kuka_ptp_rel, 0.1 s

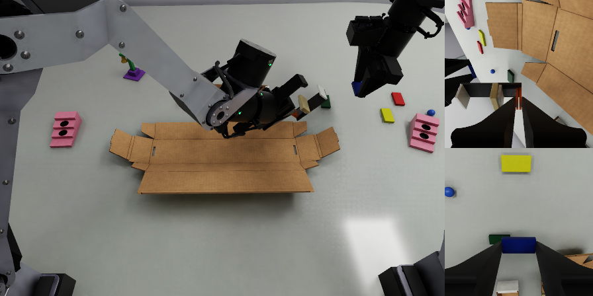R joints -3 117 87 -60 -8 -86, 380 -288 84, 0 13 -99, -99 12 1, 41. L joints -50 123 64 25 5 -66, 331 -136 64, 46 -70 -55, 1 62 -79, 7. Camera -88 8 471, 62 -1 -78, -2 -100 0

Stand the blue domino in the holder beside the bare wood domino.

R: PTP_REL {A1 0.62, A2 -1.86, A3 0.44, A4 -1.99, A5 -3.90, A6 -0.05}
R: GRIP(30.2)
L: GRIP(0.0)
